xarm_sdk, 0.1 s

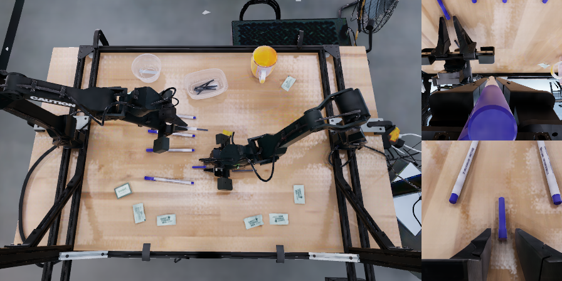R -88 3 12, -3 77 -64, 100 3 0, 21. L -2 72 153, 0 -76 -65, 100 -1 1, 8. Camera -309 -17 972, 31 1 -95, 1 -100 -1
right.set_servo_cartesian([-87.6, 3.0, 11.7, -179.7, -50.0, 91.7])
right.set_gripper_position(222)
left.set_servo_cartesian([-2.0, 71.5, 153.3, 179.5, 49.5, 89.2])
left.set_gripper_position(85)

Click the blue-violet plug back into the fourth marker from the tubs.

right.set_servo_cartesian([-87.4, 2.8, 6.8, -179.8, -49.8, 91.6])
right.set_gripper_position(218)
left.set_gripper_position(0)
